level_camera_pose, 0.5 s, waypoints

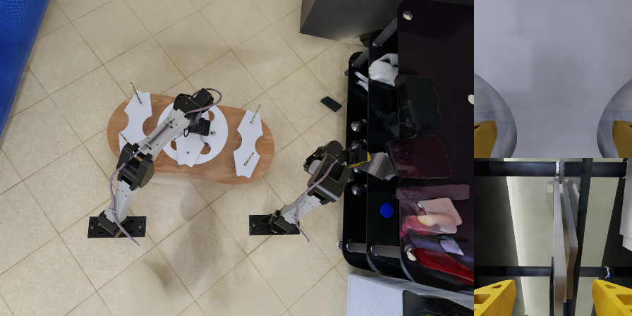R 646 1074 270, 99 1 -12, -1 100 -2, 55. L -41 1123 393, 1 100 9, 99 0 -16, 81. Camera 1370, 12 96 24, 99 -12 0
R662769317599501488499600498055 L490781348501600509599500484081

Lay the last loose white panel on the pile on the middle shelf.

R651767316599501486499600498056 L490782348501600507599500484080
